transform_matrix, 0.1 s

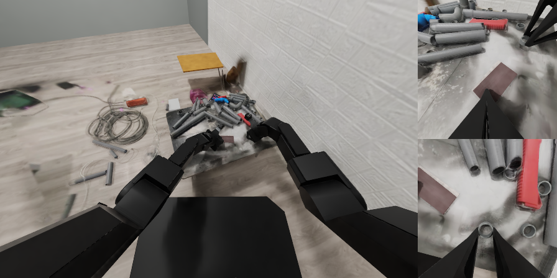R 603 -205 28, 29 20 -93, 60 -80 1, 25. L 598 -43 15, 50 -58 -64, -76 -66 1, 0. Base. Camera 219 24 640, 52 -1 -86, -1 -100 0
right matrix: 0.748 0.596 0.294 0.603 0.561 -0.803 0.202 -0.205 0.356 0.014 -0.934 0.028; gripper: 0.025
left matrix: 0.423 -0.755 0.501 0.598 -0.481 -0.656 -0.582 -0.043 0.768 0.006 -0.641 0.015; gripper: 0.000
base: 0.000 0.000 0.000

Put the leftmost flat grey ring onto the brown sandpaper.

right matrix: 0.747 0.593 0.300 0.601 0.549 -0.805 0.224 -0.170 0.375 -0.003 -0.927 0.034; gripper: 0.018
left matrix: 0.430 -0.756 0.493 0.596 -0.495 -0.654 -0.572 -0.042 0.755 0.002 -0.656 0.012
